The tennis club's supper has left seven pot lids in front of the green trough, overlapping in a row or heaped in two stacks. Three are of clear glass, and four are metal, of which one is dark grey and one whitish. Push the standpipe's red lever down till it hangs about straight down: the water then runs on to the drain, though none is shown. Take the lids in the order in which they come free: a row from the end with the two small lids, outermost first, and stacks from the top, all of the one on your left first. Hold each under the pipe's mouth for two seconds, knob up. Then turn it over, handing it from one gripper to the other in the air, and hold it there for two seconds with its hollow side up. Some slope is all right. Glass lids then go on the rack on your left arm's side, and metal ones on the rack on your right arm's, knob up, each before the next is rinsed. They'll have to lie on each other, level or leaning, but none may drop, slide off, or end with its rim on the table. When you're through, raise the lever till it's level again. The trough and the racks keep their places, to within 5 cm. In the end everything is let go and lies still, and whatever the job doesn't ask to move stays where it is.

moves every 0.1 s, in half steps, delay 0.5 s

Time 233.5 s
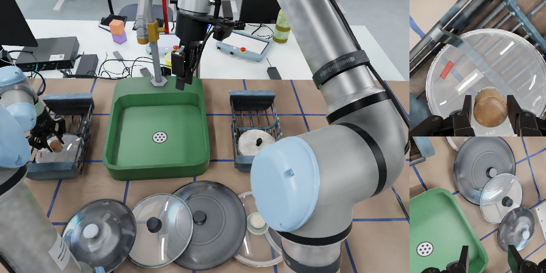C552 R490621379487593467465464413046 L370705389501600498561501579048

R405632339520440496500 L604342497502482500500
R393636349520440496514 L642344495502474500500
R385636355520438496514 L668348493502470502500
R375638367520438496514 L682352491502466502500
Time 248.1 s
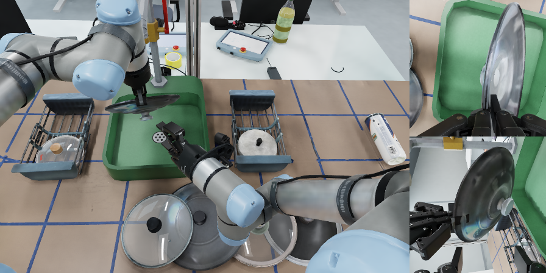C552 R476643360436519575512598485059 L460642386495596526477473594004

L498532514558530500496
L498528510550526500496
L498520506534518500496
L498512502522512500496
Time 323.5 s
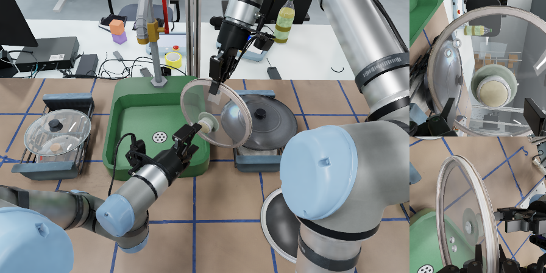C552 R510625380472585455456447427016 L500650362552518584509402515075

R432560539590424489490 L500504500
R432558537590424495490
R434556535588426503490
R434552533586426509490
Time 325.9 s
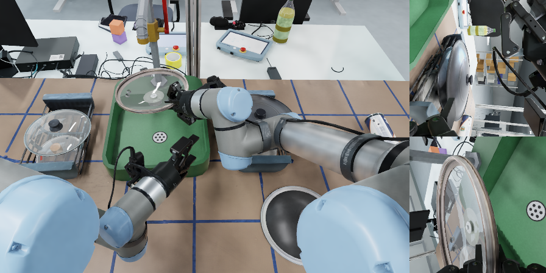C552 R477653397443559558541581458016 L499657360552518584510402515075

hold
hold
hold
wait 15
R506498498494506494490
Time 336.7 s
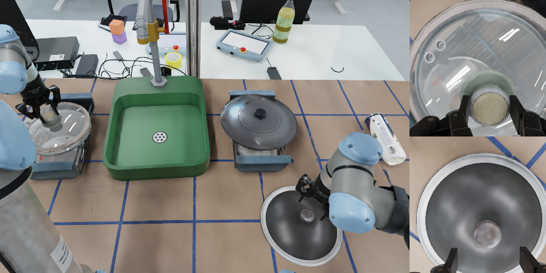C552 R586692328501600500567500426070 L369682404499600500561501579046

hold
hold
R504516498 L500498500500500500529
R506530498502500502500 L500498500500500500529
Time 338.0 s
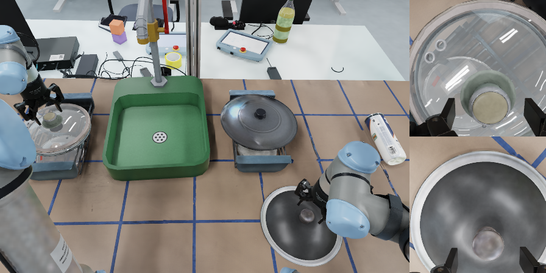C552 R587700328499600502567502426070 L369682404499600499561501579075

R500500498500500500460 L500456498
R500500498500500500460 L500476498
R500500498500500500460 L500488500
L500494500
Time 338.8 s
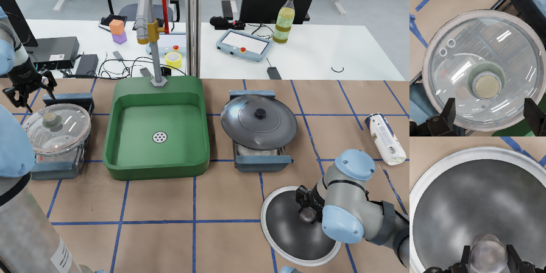C552 R587706328498600502567503426042 L369667404499600499561501579075

hold
R500484500
R500466500
R484426504
R470390510500500502490
R426374521502500504490
R386370529502500508490
R350376537504498510490
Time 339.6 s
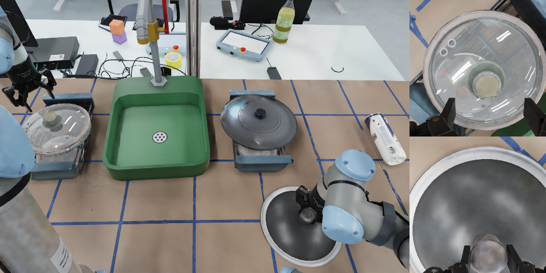C552 R587705327498600502567503426042 L369666404499600499561501579075

R326384543504498510490
R314392549504498512490
R306398552502498512490
R303406566502498512490
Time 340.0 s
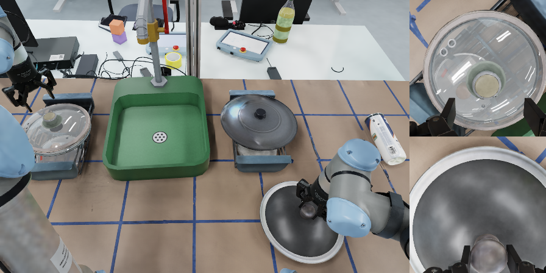C552 R583695329498600502567503426042 L369666404499600499561501579075

R303412576502500512490
R307422594502500512490
R311430607504500512490
R317440623504498512490
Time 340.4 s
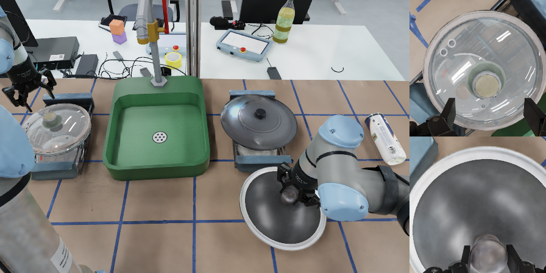C552 R564681334494600504567507426042 L369667404499600499561501579075

R321448635504498512490
R329458647504498512490
R335466655504498512490
R341474663504498512490
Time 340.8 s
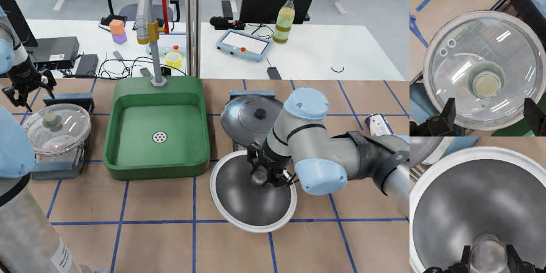C552 R542670343489599504567511426042 L369667404499600499561501579075

R347478669504498512490
R349482673502498512490
R353484675502500512490
R353486675502500512490
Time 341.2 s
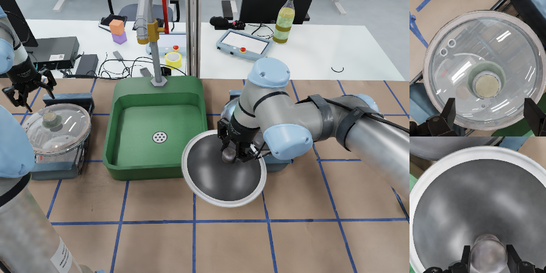C552 R521663358484599506567515427042 L369667404499600499561501579075

R355488675502500512490
R361488669504498512490
R367490661504498512490
R391492631502498510490
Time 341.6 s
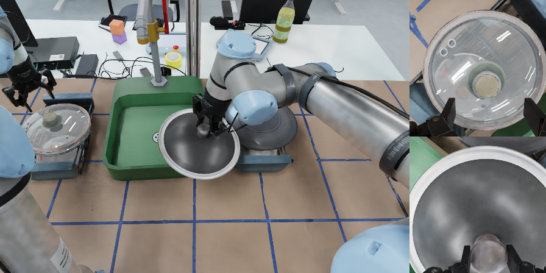C552 R503660379479598507566519428042 L369667404499600499561501579075

R411494603502498508490
R439496568
R462498540
R478500522
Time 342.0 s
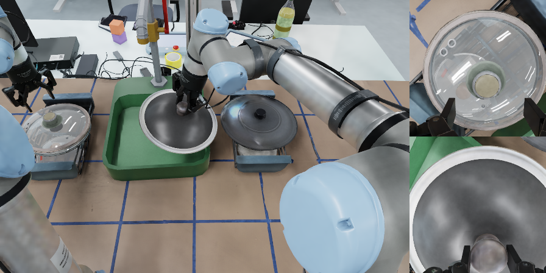C552 R486658400474596508565523428042 L369667404499600499561501579075

R488500510
R492500504
R494500502
R496500500
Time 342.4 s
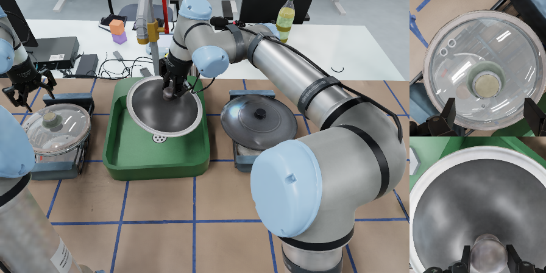C552 R475657413471595509565526428042 L369667404499600499561501579075

hold
hold
hold
hold
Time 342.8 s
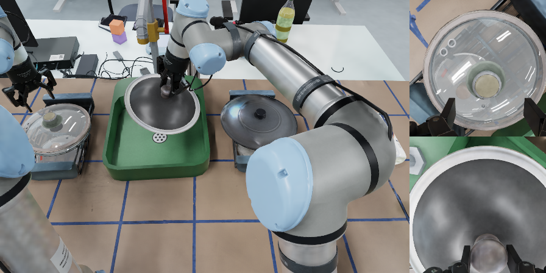C552 R473657415471595509565527429042 L369667404499600499561501579075

hold
hold
hold
hold
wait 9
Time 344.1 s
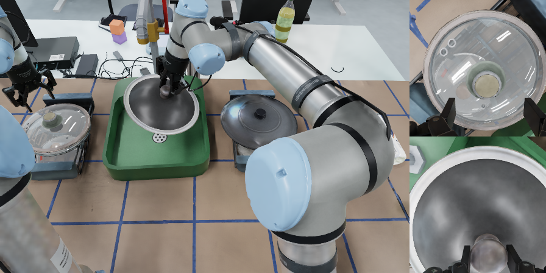C552 R473657415470595509565527429042 L369667404499600499561501579075

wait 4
L512490496498494500471
L526482494496488498471
R498498486508502506490 L562458484492474498471
R498494472516504510490 L592436477488460500490
R498490444530506522490 L626414467484444500483
R497484420542508530490 L650398461482434500500
R495480398550508538490 L666388457480426500500
R495476386556508542490 L676382455478422500500
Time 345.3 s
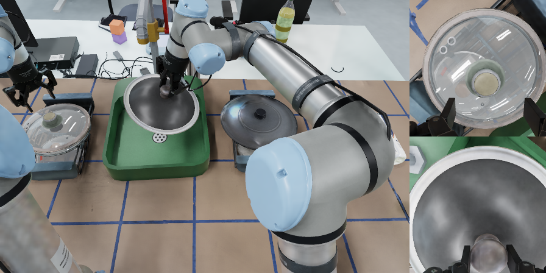C552 R473657415470595509565527429042 L371666404499600499560502580069

R495474378560508544490 L680378453478420500500
R497474374562508544490 L682378451476420500500
R497472372562510544490 L684376451476420500500
R499472372562510544490 L684376451476418500500
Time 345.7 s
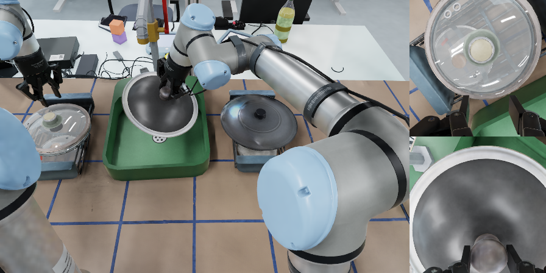C552 R473656411464591520561539431042 L384657401501600492542507591046

R499470372562510544490 L684378451476418500500
R499470372562510544490 L684380451476418500500
R499470374562508544490 L684380451476418500500
R501470374562508544490 L684380453476418500500
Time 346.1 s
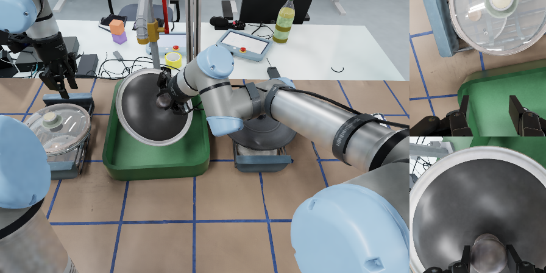C552 R472653397450576542549565442042 L406643396505599484511515598046

R501476388554508540490 L674398453478426500500
R503480400546506534490 L662416453478432500500
R503488428532504524490 L630468455484448498500
R502494452520502516490 L600514457488464498500
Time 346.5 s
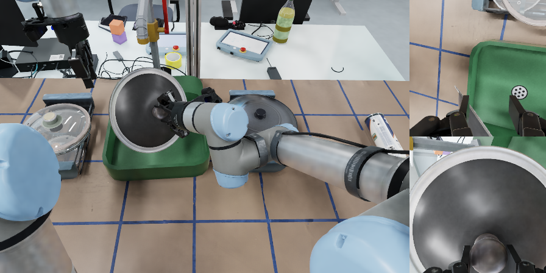C552 R472649383440552561533586460042 L428628390512597477477525594046

R500500474510502508490 L570544463492478500500
R500502486 L546560468496488500500
R498504492 L528548478498494500460
R498506496 L516532486500498500460
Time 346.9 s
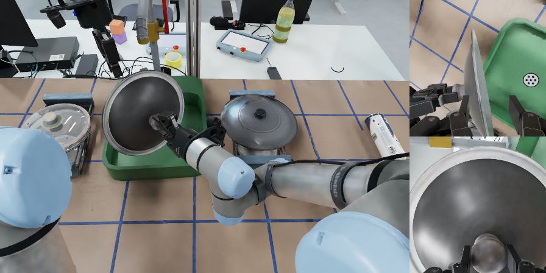C552 R471646370436525573516597481042 L449616385520594473450533580046

R498506496 L508516492500498500460
R498504498 L504506496
L502502496500500500467
L500500498500500500481
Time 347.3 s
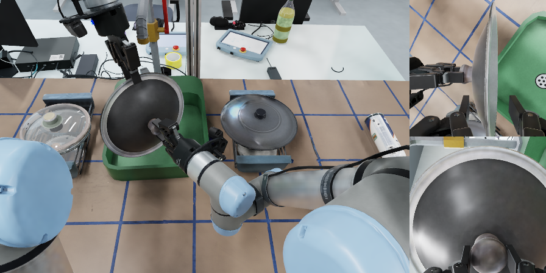C552 R472645366436517575511599487042 L459619380523593472441536572046

L500500498500500500491
L500500498500500500491
R500500502500500500528 L500500498500500500491
R502500502500500500528
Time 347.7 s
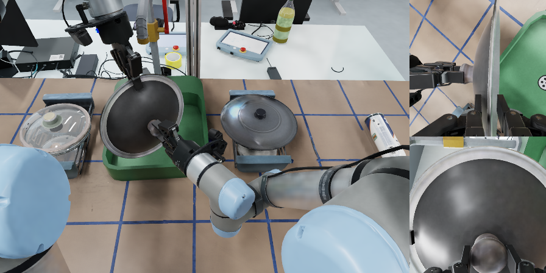C552 R472645365436517575511599487042 L460622379523593472440536571014

R502498502500500500528
R502498502500500500528
R508496492500500500522
R516494482500500500508
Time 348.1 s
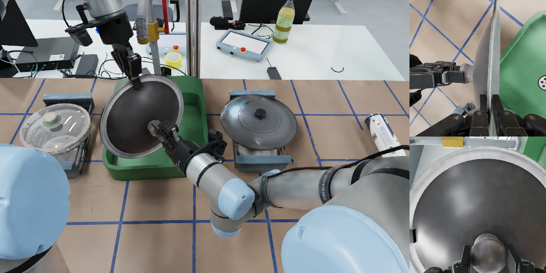C552 R471645365436517575511599487042 L460622379523593472440536571009

R532490462
R546488446
R548486444 L500506502508504506492
R546488446 L498512504514510510492
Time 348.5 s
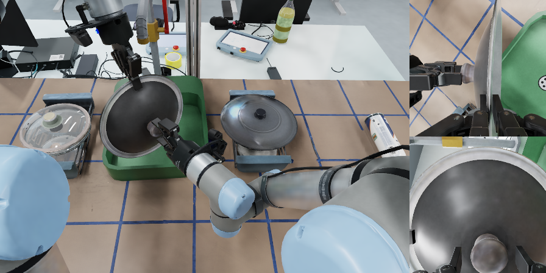C552 R472646365436517575511598487066 L460622379523593472440536571008

R532490460 L496528510532520522492
R520494474 L494542514548530534492
R512496484 L494554518566540543492
R506498492 L494562520578548549492
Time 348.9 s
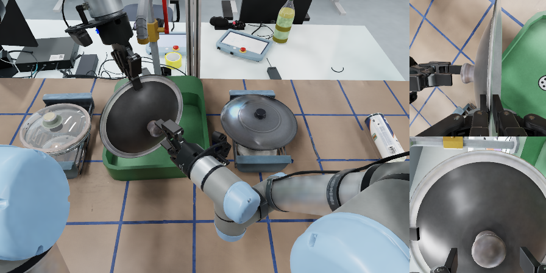C552 R475645362436518575511598487070 L460622379523593472440536571008

R504498496 L494564522584550547492
R502500496 L494564522588550543492
L496560520588548537492
L496558518586546533492
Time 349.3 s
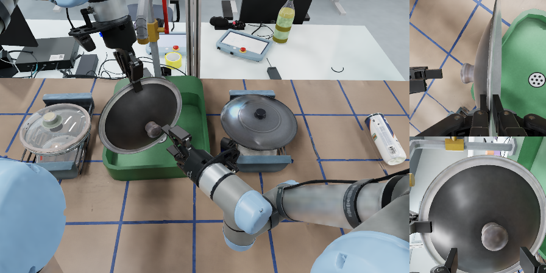C552 R479643357436518575511598487070 L460625380514597481443523579008

L496554516582542527492
L496550514580540523492
L496546512576538517492
L498544512574538515492
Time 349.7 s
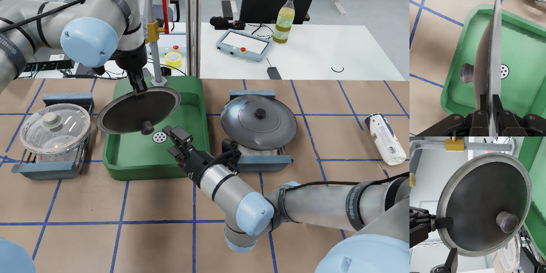C552 R480643356436517575511598487070 L459633383495599514460485590008

L498542510570536511492
L498540508570536509492
L498538508568534505492
L498538508566534503492
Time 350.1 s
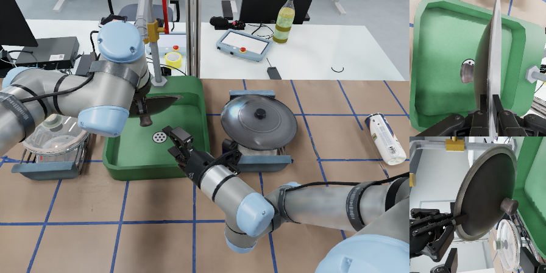C552 R480643356436517575511598487070 L459640385490587548480450585008

L498532506558530500492
L498528504550526500492
L498520502536518500492
L500512500522512500492
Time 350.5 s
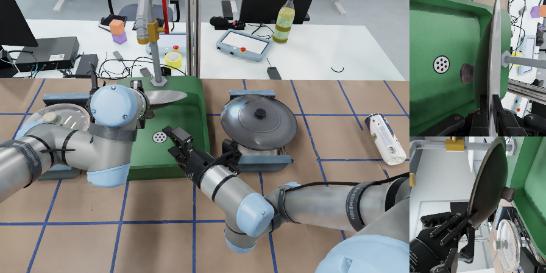C552 R480643356436517575511598487070 L459646387496568573495427568008

L500506500512506500492
L500504500506502500492
hold
hold
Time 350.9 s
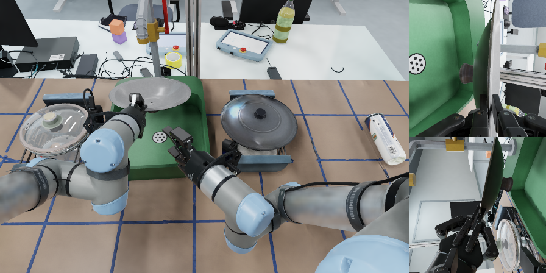C552 R480643356436517575511598487070 L459650389506548588503412548008

hold
hold
hold
hold
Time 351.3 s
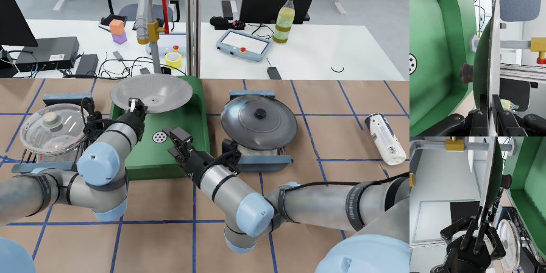C552 R480643356436517575511598487070 L459651388509542590504409541008

hold
hold
hold
hold
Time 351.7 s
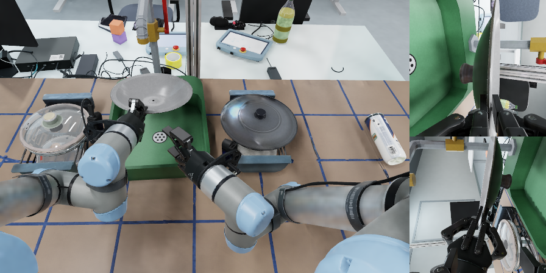C552 R480643356436517575511598487070 L459651389509541591504409541008

hold
hold
hold
hold
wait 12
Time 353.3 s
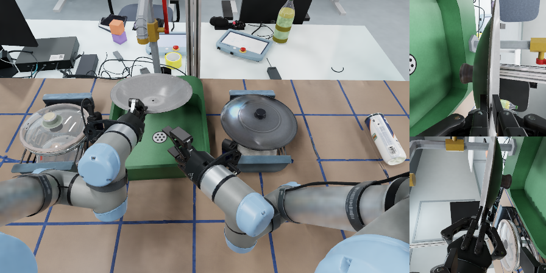C552 R480643356436517575511598487070 L459651389509541591504409541008

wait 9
L500494498492496500492
L500490496484492502492
L498478494468484502492
L500468492458478502492
L498462488448472502492
L500456486442468500492
L498454482438466498492
L498450480434466495492
L498448478432464493492
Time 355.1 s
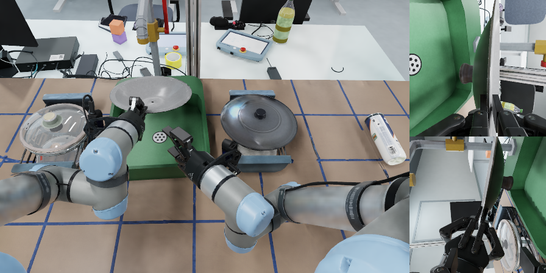C552 R480643356436517575511598487070 L459651388506547588503412547008

L500446478430462489492
L500442476426460485492
L500440476424458483492
L502440474420456477492
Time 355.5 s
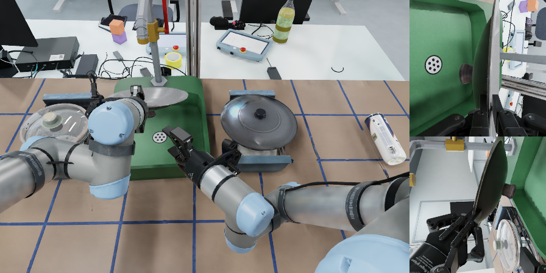C552 R480643356436517575511598487070 L459647388496567574496425566008

L502436474418454473492
L504432472412450465492
L504426472410448459492
R502498498 L506426472412448453492
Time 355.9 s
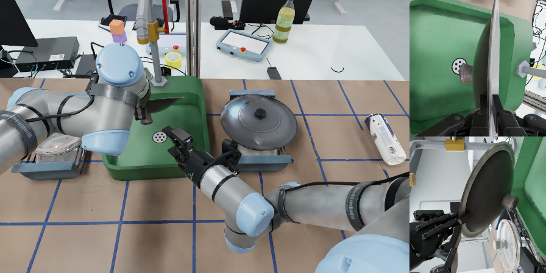C552 R480643356436517575511598487070 L459641386490586551482448584008

R504498496 L506426474416448449492
R504498494 L506436478430456455492
R506498492 L504446484444464462492
R504498494 L504462490462474474492
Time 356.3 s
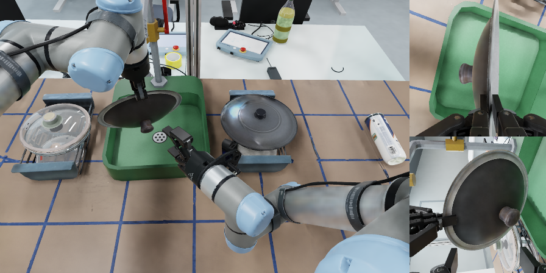C552 R480643356436517575511598487070 L459634383493598517461482590008

R504498496 L502476494478484484492
L502486496488492492492
L500494498494496496492
hold
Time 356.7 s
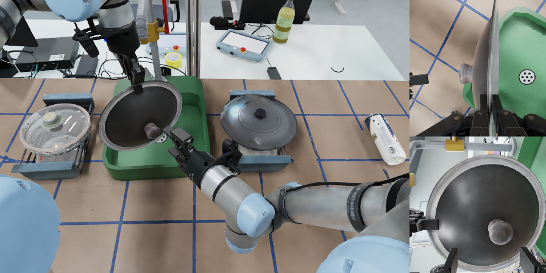C552 R480643356436517575511598487070 L460626380513598483444521580008

hold
hold
hold
hold
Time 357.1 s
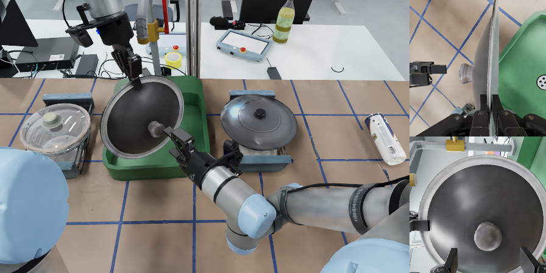C552 R480643355436517575511598487070 L460622379523594473440535572008

hold
R490502510
R480506520498500498500
R464510540
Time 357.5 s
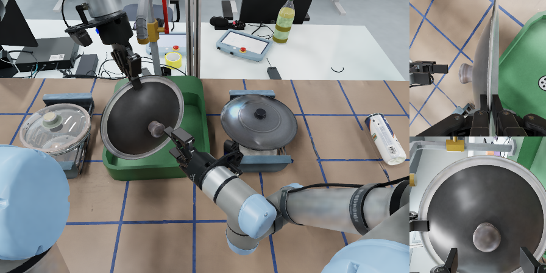C552 R481643355436517575511598487070 L460622379524593472440536571008

R450514554496502498500
R446516560
R446516560
R460512544498500498460
R474508526500500498460
R486506514500500500460
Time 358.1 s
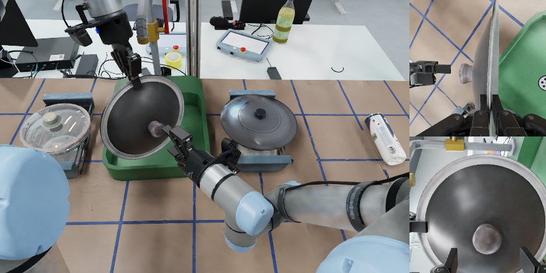C552 R479643357436518575512598486070 L460622379524593472440536571008

R494504506
R496502502500500500460
R498498500500500500460
R498498500500500500460
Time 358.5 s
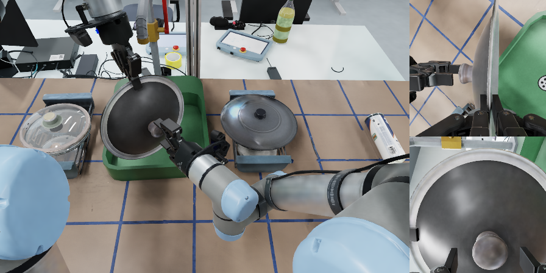C552 R473645364436519575512598485070 L460622379523593472440536571008

R498498500500500500460
L502500498500500500538
L502498498500500500538
L502498498500500500538
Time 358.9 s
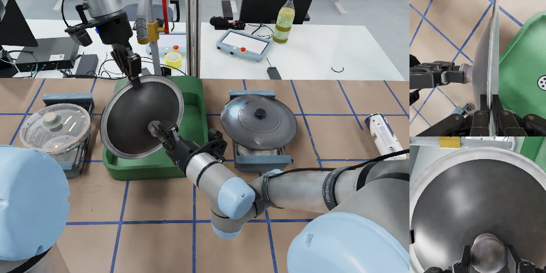C552 R472646365437520575513598485042 L460622379523593473440536571008

L502498498500500500538
L492486500500500500528
L484472502500500500514
R514496510496500496490 L466442504
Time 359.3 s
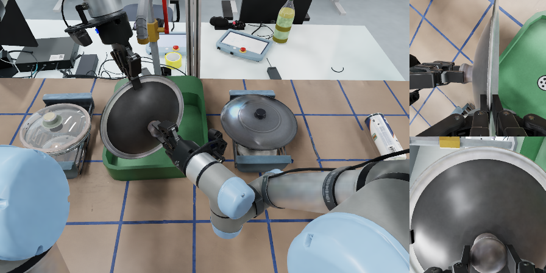C552 R472646365437520575513598485042 L460622379523593473440536571008

R530496518490500492490 L450416506
R562494538480500482490 L448414506
R592496555470500472490 L450418504
R615496569460498466490 L464442504
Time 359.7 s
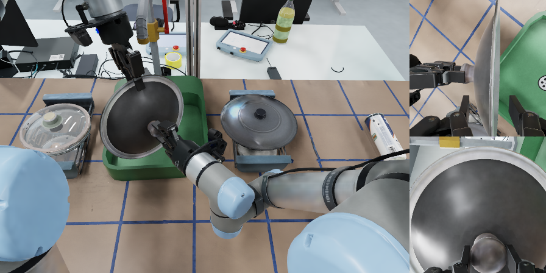C552 R472646365437520575513598485042 L460622379523593472440536571046

R633496577454498460490 L476464502
R643498581450498458490 L486482502
R647498583450500458490 L492492502
R653502585448500456490 L494498502
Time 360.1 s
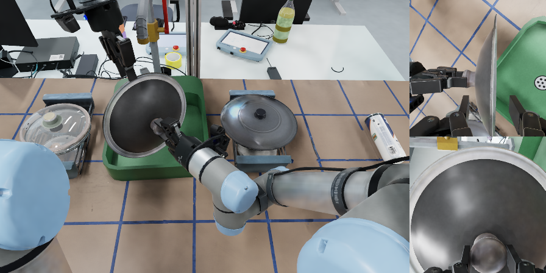C552 R475645367437525574516597481042 L455613379523593473440536571046

R655504585446500456490 L496500502
R663512589444500452490
R671516593440498450490
R681528597438498446490
